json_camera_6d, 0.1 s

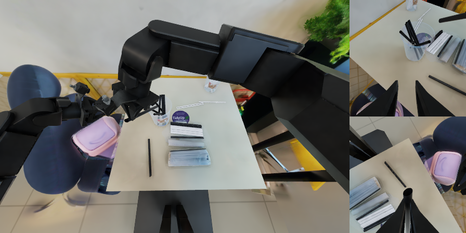R -127 -1 335, -36 70 61, -85 -52 10, 6. L -277 -31 452, 61 -10 79, 61 70 -38, 25. Base. Camera 654, 3 -50 -87
{"right": {"position": [-0.127, -0.001, 0.335], "rotation": [-0.389, 0.483, -0.784, -0.848, -0.521, 0.101], "gripper": 0.006}, "left": {"position": [-0.277, -0.031, 0.452], "rotation": [0.515, -0.707, -0.485, 0.605, 0.701, -0.378], "gripper": 0.025}, "base": [0.000, 0.000, 0.000]}

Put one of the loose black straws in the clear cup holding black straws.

{"right": {"position": [-0.128, -0.025, 0.340], "rotation": [-0.428, 0.363, -0.828, -0.787, -0.601, 0.143], "gripper": 0.000}, "left": {"position": [-0.277, -0.031, 0.452], "rotation": [0.516, -0.706, -0.485, 0.605, 0.701, -0.377], "gripper": 0.026}, "base": [0.000, 0.000, 0.000]}
